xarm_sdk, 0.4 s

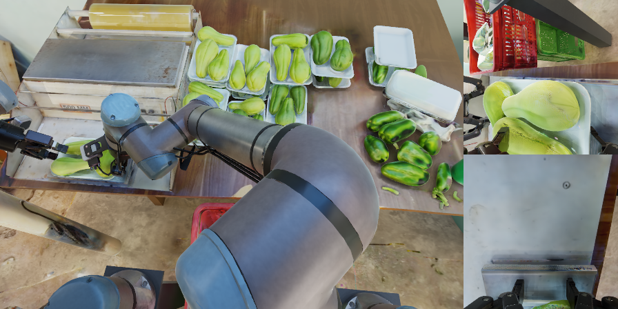R 371 398 43, -1 39 -92, -100 1 1, 53. L 375 576 70, 0 -72 -69, 0 69 -72, 88. Camera 74 2 752, 44 8 -89, 9 -100 -5
right.set_servo_cartesian([371.4, 398.2, 43.4, 179.4, 22.9, -90.8])
right.set_gripper_position(515)
left.set_servo_cartesian([374.8, 576.1, 70.5, -133.7, -0.3, -179.9])
left.set_gripper_position(850)

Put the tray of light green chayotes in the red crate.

right.set_servo_cartesian([371.9, 398.1, 46.5, 179.4, 23.0, -90.9])
right.set_gripper_position(509)
left.set_servo_cartesian([375.8, 575.6, 71.0, -133.6, -0.2, -180.0])
left.set_gripper_position(848)
